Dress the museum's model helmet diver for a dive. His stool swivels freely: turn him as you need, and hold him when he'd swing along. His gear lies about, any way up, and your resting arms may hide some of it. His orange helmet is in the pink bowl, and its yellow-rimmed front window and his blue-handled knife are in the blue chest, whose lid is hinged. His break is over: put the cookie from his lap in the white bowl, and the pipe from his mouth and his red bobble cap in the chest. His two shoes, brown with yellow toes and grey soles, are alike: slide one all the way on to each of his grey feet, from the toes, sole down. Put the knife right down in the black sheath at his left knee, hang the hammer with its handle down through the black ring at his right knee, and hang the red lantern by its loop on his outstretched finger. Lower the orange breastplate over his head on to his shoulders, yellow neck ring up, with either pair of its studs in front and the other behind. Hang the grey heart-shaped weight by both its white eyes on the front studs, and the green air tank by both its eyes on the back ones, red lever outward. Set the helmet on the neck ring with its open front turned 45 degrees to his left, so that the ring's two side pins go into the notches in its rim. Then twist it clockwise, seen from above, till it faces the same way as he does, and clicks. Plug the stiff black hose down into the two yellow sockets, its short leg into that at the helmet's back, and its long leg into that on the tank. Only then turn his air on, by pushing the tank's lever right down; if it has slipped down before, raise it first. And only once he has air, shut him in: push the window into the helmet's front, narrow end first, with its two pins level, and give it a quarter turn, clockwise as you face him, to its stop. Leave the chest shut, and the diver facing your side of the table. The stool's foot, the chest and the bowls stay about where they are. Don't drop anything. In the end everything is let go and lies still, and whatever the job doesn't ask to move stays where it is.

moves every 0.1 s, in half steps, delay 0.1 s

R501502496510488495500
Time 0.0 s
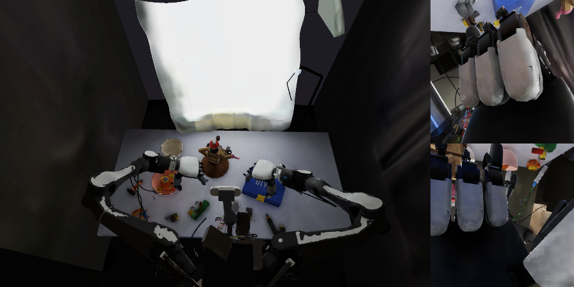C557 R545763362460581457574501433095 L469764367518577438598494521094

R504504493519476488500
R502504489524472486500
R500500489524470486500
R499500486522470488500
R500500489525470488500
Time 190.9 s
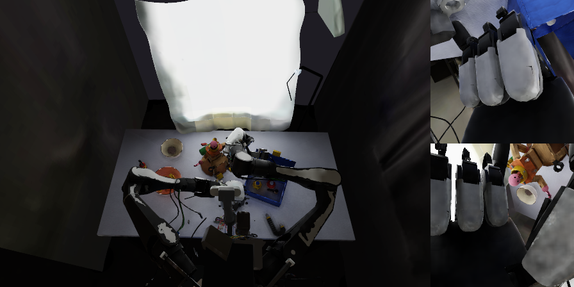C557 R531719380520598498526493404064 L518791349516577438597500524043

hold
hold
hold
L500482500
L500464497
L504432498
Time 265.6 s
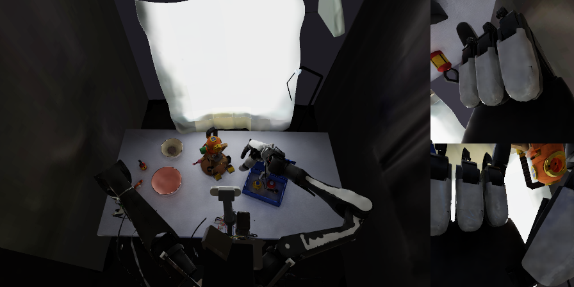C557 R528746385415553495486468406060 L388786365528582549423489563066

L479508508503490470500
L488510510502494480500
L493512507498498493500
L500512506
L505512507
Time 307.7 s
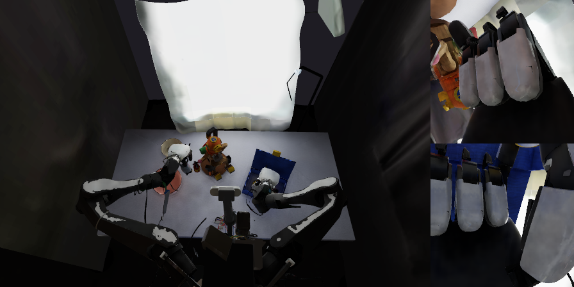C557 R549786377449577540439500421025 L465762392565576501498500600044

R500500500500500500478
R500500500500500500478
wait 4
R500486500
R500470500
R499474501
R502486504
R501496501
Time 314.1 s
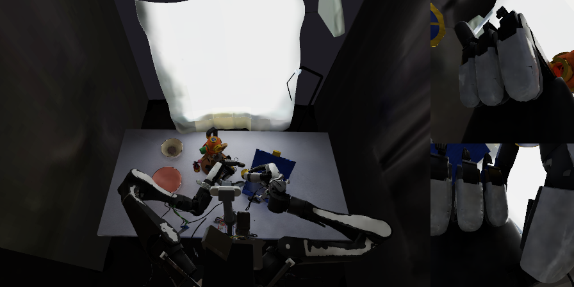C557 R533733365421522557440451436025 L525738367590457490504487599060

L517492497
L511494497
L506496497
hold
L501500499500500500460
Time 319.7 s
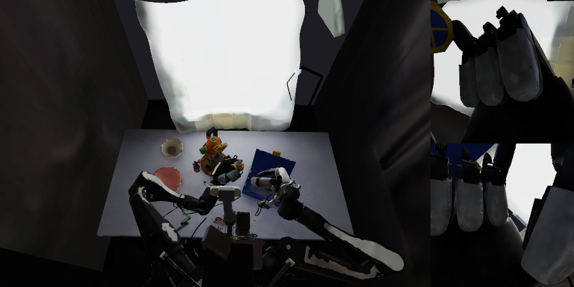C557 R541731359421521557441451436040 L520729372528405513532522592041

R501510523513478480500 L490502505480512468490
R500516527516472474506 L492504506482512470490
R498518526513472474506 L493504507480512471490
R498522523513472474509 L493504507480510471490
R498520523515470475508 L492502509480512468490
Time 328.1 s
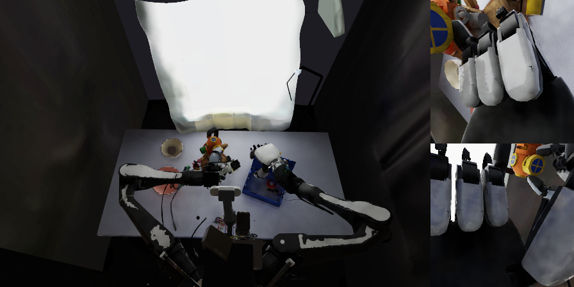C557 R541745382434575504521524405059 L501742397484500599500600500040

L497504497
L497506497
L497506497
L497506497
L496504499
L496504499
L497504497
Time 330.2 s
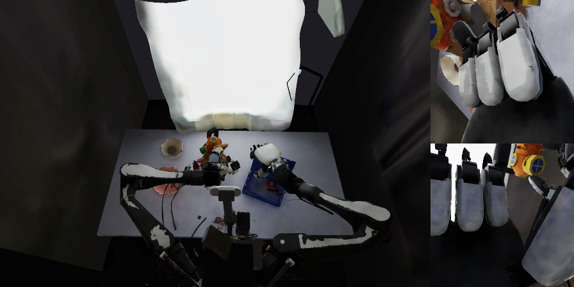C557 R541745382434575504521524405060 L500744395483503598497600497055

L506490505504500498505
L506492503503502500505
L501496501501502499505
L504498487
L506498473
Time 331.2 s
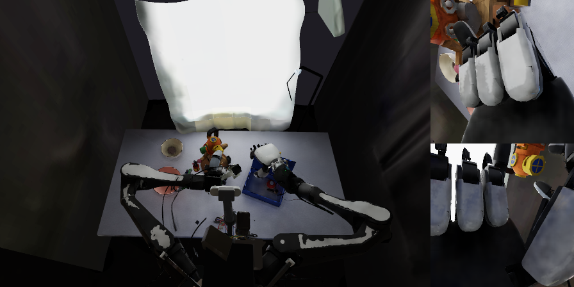C557 R541745382434575504521524405060 L501743390482501598499600498056

L505502480
L506502481
L506502481
L505502486
L502502491
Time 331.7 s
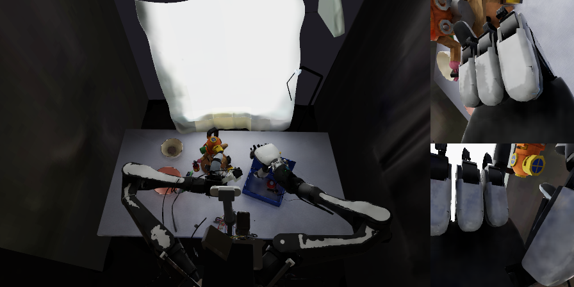C557 R541745382434575504521524405060 L502742386482501598499600498056

L501502496
L500502497
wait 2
L498502517504502493506
L496500531507502487506
L494500530507502487505
L484498532507498493505
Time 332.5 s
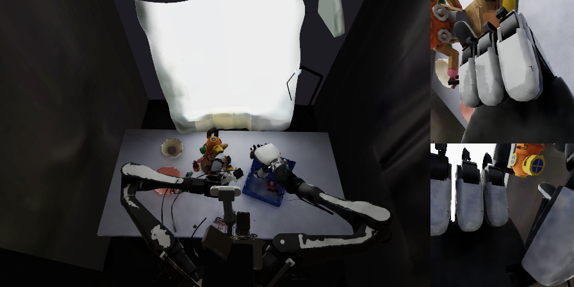C557 R541745382434575504521524405060 L504743388485499599505600501058

L488500527504500493505
L491500524504500493500
L490500523503500494500
L492500514
L492500514
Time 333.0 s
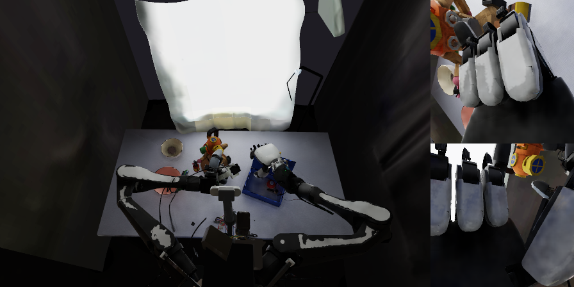C557 R541745382434575504521524405060 L503743393487498599510599504058

L494500516
L494500519
L494500516
L496498510
L497498506
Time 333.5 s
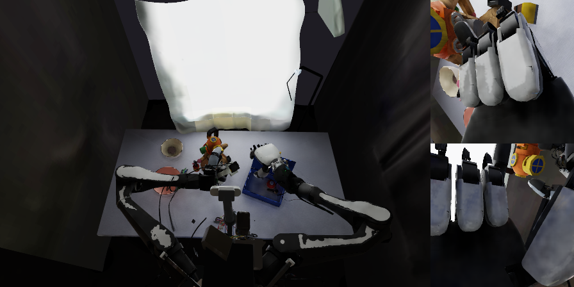C557 R541745382434575504521524405060 L502743395487497599510599504058

L499498504501498499460
L499498504501498499460
L499498501500500500460
L499500501500500500464
L499502501500498500464
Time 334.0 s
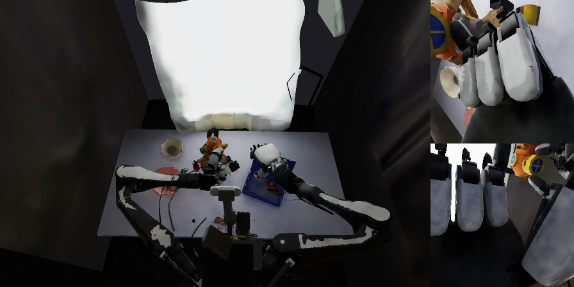C557 R541745382434575504521524405060 L502742396486497599510599505041

L499502499500498500464
L500500500
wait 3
L499500501497500506490
L499500501495500509490
L499502501493498510490
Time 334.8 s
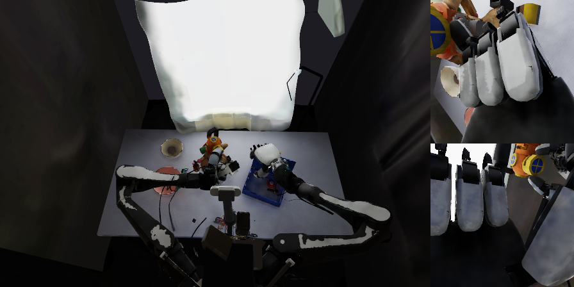C557 R541745382434575504521524405060 L502742396486497599508600504041

L500502500493500510490
L500502500495500512490
L501502501493500510490
L500500503496498507490
L501502501
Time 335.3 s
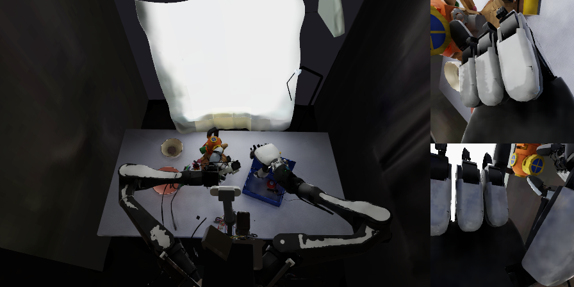C557 R541745382434575504521524405060 L502742396486501599499600499041

hold
hold
hold
L497500500499500501527
L500500500499500501527
L500500500500500500524
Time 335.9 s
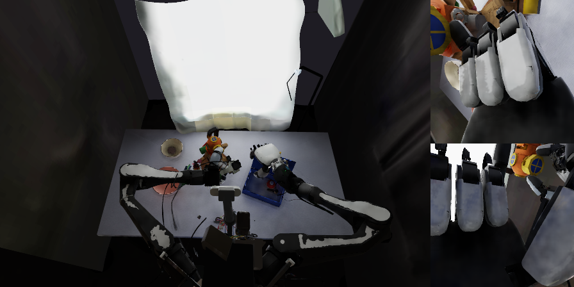C557 R541745382434575504521524405060 L502742396486501599499600499044

L504498498501502499514
L504498498500502500509
L503496500500500500507
L503496500501500499506
L503496500501502499505
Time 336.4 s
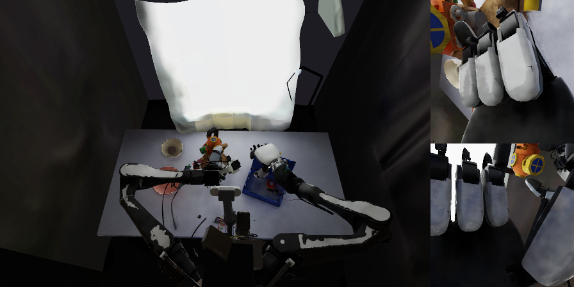C557 R541745382434575504521524405060 L501743396485501599498600498057

hold
hold
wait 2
R523484508494502503500 L501500487
R549468515489502506500 L503500476
R570454524490504505500 L506500467
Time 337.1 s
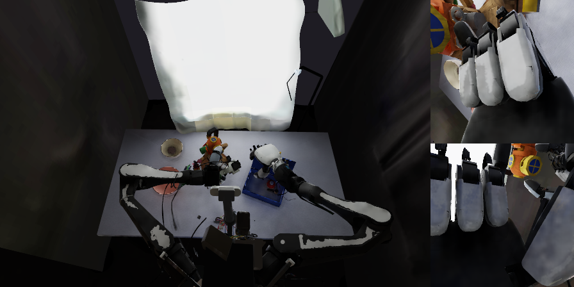C557 R543744381432573498522518404060 L502742394486501599499600499058

R560466523497506500500 L505502477
R559474527493510502494 L502502472495498493500
R561480529483510506494 L496500463492494488500
R548482525487508505500 L499498469494498489500
R550490538489512506492 L489496482492494482500
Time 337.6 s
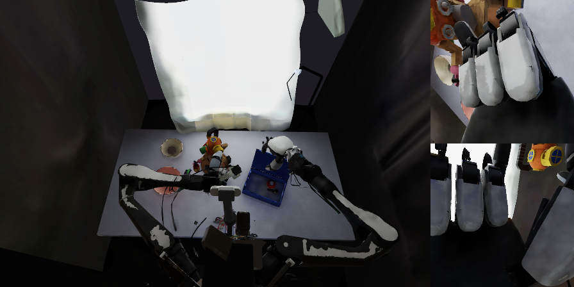C557 R556738387431572497516512402060 L502742388484505599504600496058

R528498523489514500492 L490496493494494486500
R535500535486520498494 L481494494492490482500
R527500527490516491500 L486496495494492486500
R538502538483522489493 L486496492492490479500
R550504546478528488493 L483496489489486471500
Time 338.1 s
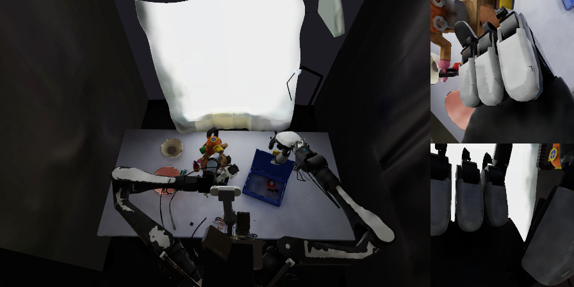C557 R563738392428569497504500400052 L500741386479513597518598491058

R548504533473530491493 L482498487486484465496
R542506520473528491500 L478500488486482465500
R541504503471524493500 L481504491487482467492
R545504490469524493500 L481510491487482467493
R543502477466522496500 L481516494487482467488
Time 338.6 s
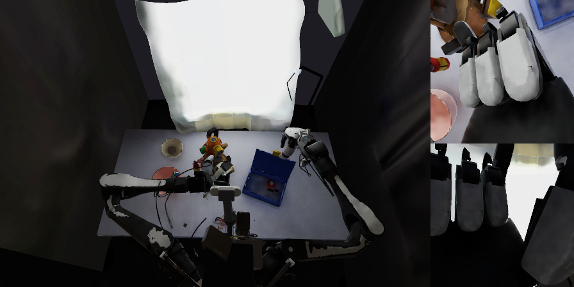C557 R575740396433574496480478405046 L497741383472531591547587485055

R540502469464520494500 L480518495489482468491
R522498479479514497500 L477516498489480468487
R505496494493506499500 L476516500489480468491
R499496501 L475512501492480468488
L472512501492480468491
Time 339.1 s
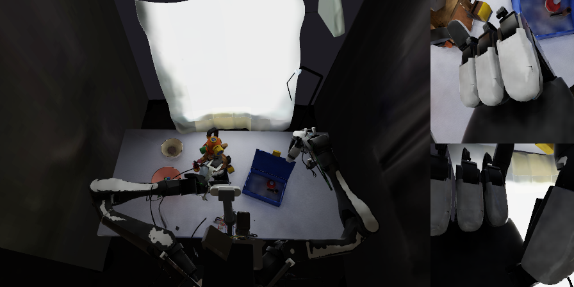C557 R581740391435575490469461413046 L493745381469549582572568486038

L470508500492480468487
L470504500490480469491
L473498500490482469487
L474496498490482469491
L479496499487484469488
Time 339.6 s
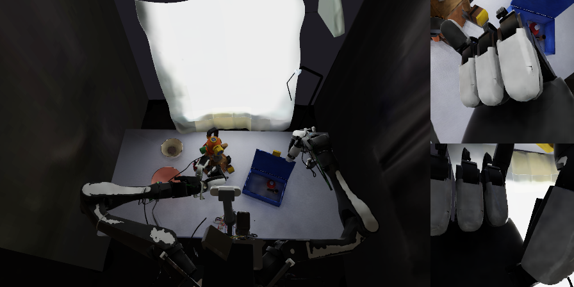C557 R581740391435575490469462413046 L487747381472566570590543496021

L483494503488488472492
L486498509483486471495
L485502516480484471500
L488504525476484473500
L493504529478488474500
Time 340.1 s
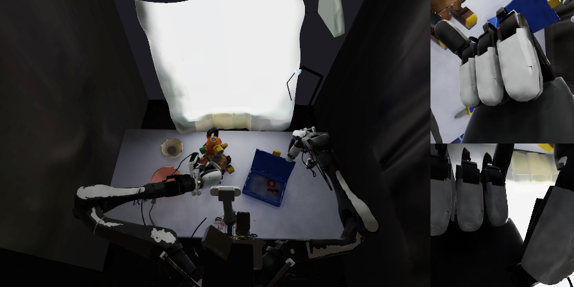C557 R581740391435575490469462413046 L485748381484583553598517504009

L497498541482492478500
L500498544481492480500
L500510538488494486500
L502526527491498492500
L505556507487498493500
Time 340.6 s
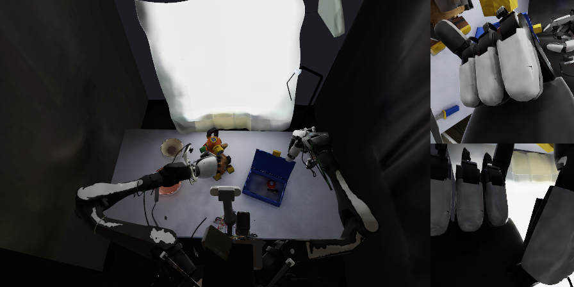C557 R581740391435575490469462413046 L483750389495593536599500512009

L504570501
L496558499491498498500
L492538503491498498500
L486514515499508499500
L481506518500516500500
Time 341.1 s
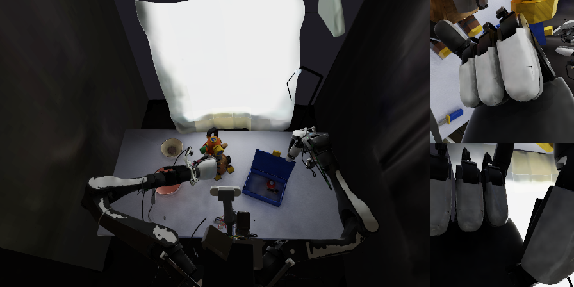C557 R581740391435575490469462413046 L483760390498595532599498510009

L476500526504524501500
L473500529506526503500
L469500537506530503500
L469502539503534503500
L471502546503536503500
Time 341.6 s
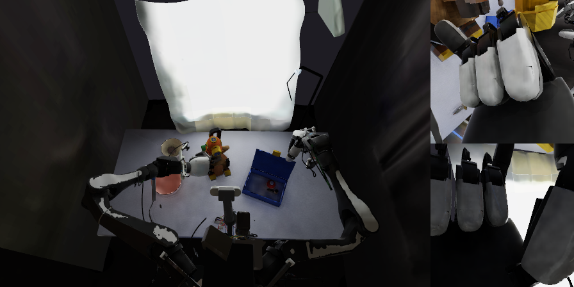C557 R581740391435575490469462413046 L477759396506594532599498487009

L478502548504538501500
L485502546503536500500
L490504543501534501500
L499504534500528500500
L502504527500522500500
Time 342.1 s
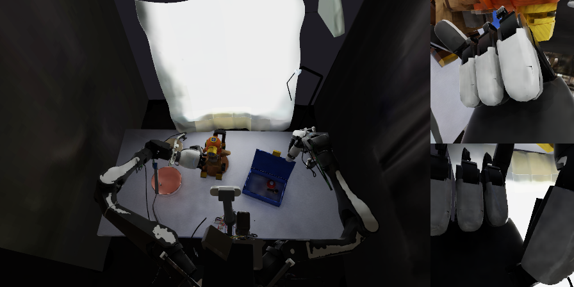C557 R581740391435575490469462413046 L473759404514594531592499461009

L504504522500518500500
L505504521500516500500
L505504515500514500500
L505504510500514500500
L503492497500508500500
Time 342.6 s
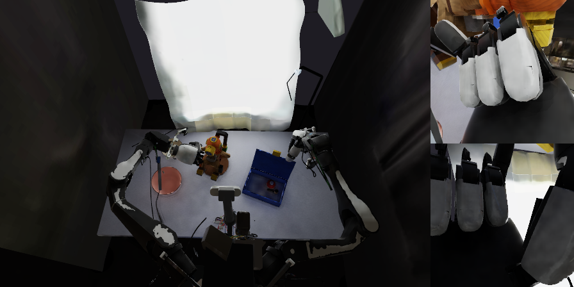C557 R581740391435575490469462413046 L472759409518594529586499449009

L502480489
L502468489
L500466494
L494470500
L496476502
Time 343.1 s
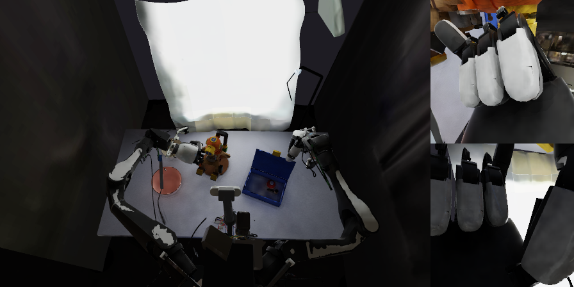C557 R581740391435575490469462413046 L474754407519594528584499446009

L499482501
L499484501
L499484499
L499484499
L499486499
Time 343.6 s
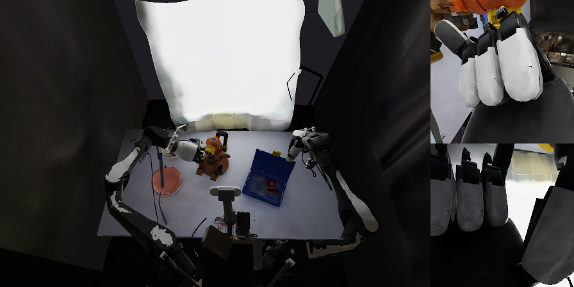C557 R581740391435575490469462413046 L473749407519594529584499446009

L500492500
hold
hold
hold
R497524494 L472512501499494504510
R495548490 L443524502496488510510
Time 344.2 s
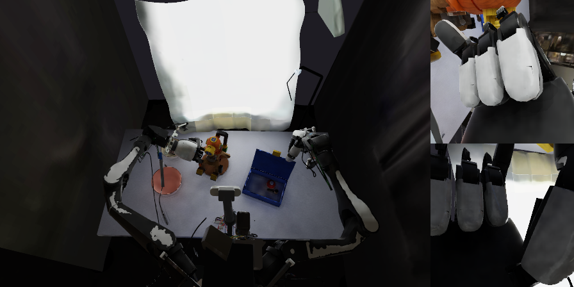C557 R581740392435575491468462413046 L473749407519594529585499447009

R498550487 L438526502496486510506
R499548483 L438524502498484511527
R497548483 L435524503498482511526
R490528469 L428524501498482511540
R487508455 L426526500498482511534
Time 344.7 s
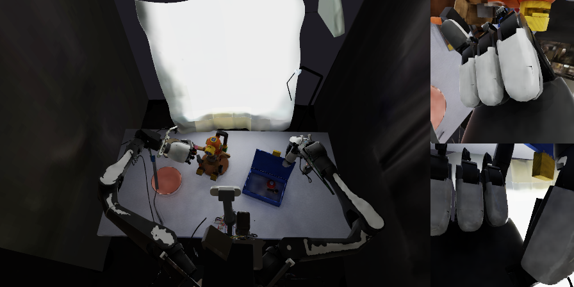C557 R579751388435575490468462413046 L458755407506596527590506458032

R482494448 L425526502496482513532
R481490447 L422526502496480516522
R484492450 L432522503496482513515
R479498440 L458512502499488507510
R475504430 L483504501500496503507
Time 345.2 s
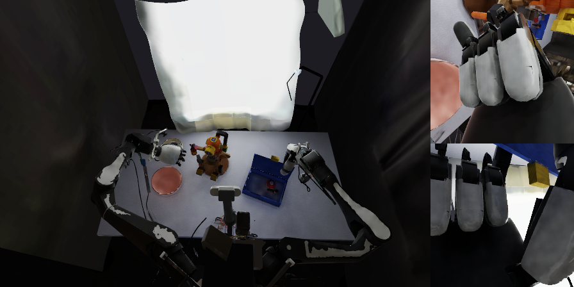C557 R575750379436576491468463413046 L444760408494597525594514469058

R478506439 L494500500500500500506
R476518437 L497500500500500500505
R476526434
R479528437
R482536440
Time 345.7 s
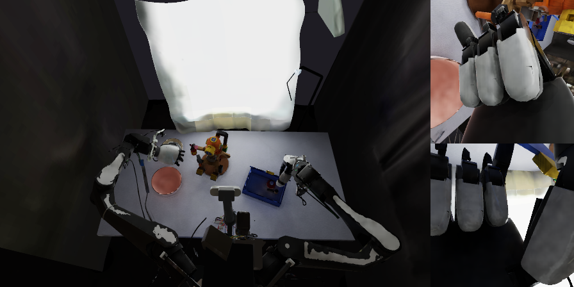C557 R569753366434575492468463413046 L443760408494597525594514470060

R482546443
R488540448497494497500
R490544452496492496500
R490546461497496497500
R496540463494494495500
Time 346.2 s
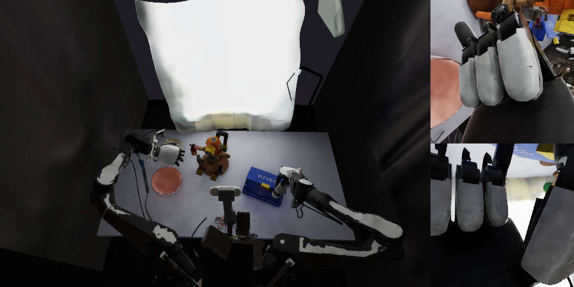C557 R565761357433574495467463413045 L443760407494597525594514470060

R496536469494492495500
R492532479
R494534480
R495526482
R495522485
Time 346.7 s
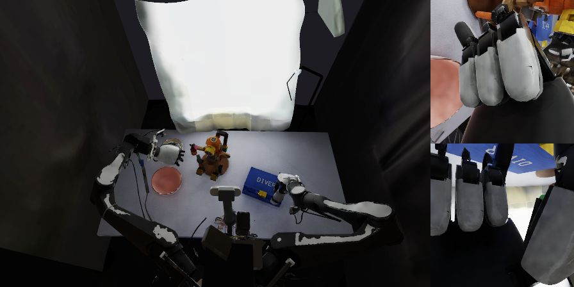C557 R564769352435575491468463413045 L443760407494597525594514470060

R497518489
R495518490
R497518492
R497518492
R498518493
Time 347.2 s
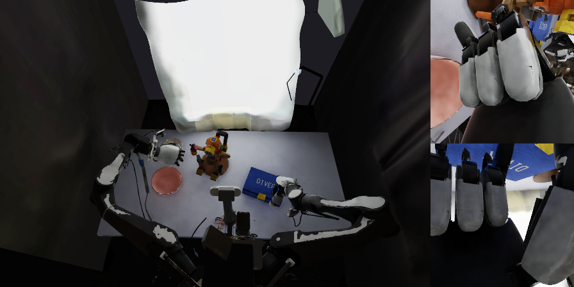C557 R563772351435575491469462413045 L443760407494597525594514470060

R500512494
R501506496
hold
hold
hold
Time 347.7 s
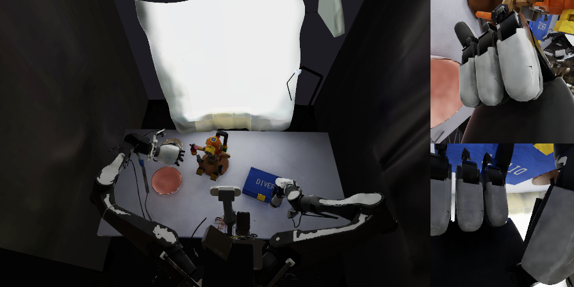C557 R563774350435575490469462413045 L443760407494597525594514470060

R500504500
R500508500
R500510500
R501510499
R501512499
R500500500
R500500500500500500500
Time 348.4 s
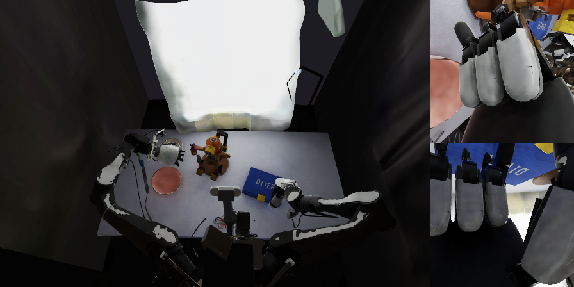C557 R563775350435575491469463412044 L443760407494597525594514470060

hold
hold
hold
hold
R503474500
R503448500
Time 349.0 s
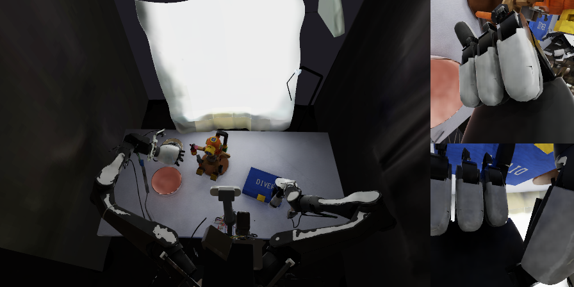C557 R563775350435575490470462413044 L443760407494597525594514470060

R502430504
R498426509503506506500
R496452507505506507500
R492474509506506508500
R499494501
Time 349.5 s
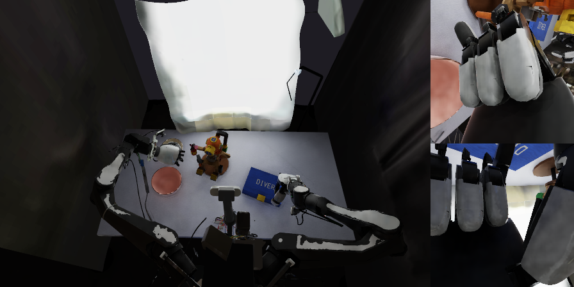C557 R564764351435576491468462413044 L443760407494597525594514470060

R497498500
R497498500
R496498499
hold
hold
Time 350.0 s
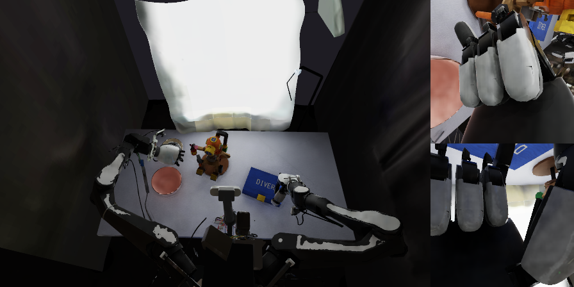C557 R564763350435575491469462413044 L443760407494597525594514470060

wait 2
R493504507497516500500
R485510513494532503500
R478516509490538505500
R473518502487534502500
R473518494483534501500
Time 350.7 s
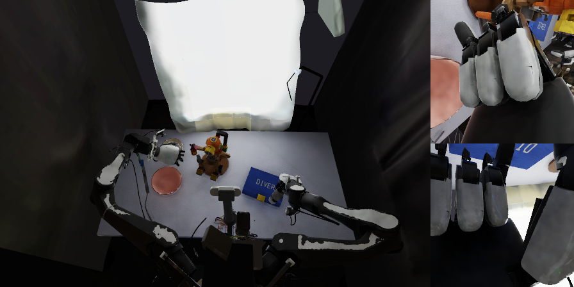C557 R562765352433575503450458425044 L443760407494597525594514470060

R474516490483534501500
R474514484480532501500
R475512483479530499500
R477510484479530499500
R477508484479530499500
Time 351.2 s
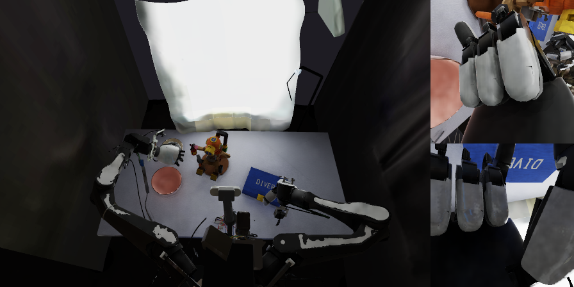C557 R558768348435575509433448448044 L443760407494597525594514470060

R478506485476532500500
R477504487477532501500
R477504492480532501500
R477502492479530499500
R477502495477530501495
